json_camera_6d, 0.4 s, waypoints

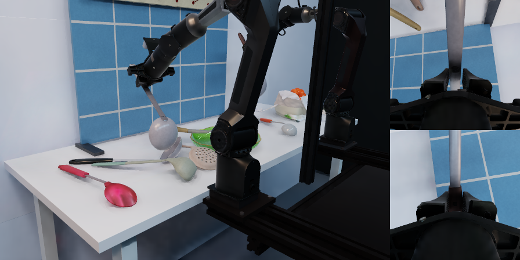R 226 -357 1386, -63 40 66, -72 3 -70, 18. L -159 -147 979, -49 36 79, -83 9 -56, 24. Camera 358, 1 -96 -27
{"right": {"position": [0.226, -0.357, 1.386], "rotation": [0.296, 0.916, -0.271, -0.717, 0.025, -0.696], "gripper": 0.018}, "left": {"position": [-0.159, -0.147, 0.979], "rotation": [0.271, 0.928, -0.255, -0.826, 0.088, -0.556], "gripper": 0.024}}

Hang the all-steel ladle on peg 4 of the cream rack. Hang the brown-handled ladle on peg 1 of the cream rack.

{"right": {"position": [0.226, -0.451, 1.393], "rotation": [0.209, 0.978, 0.021, -0.709, 0.166, -0.685], "gripper": 0.000}, "left": {"position": [-0.122, -0.240, 1.019], "rotation": [0.045, 0.998, -0.044, -0.862, 0.016, -0.506], "gripper": 0.000}}
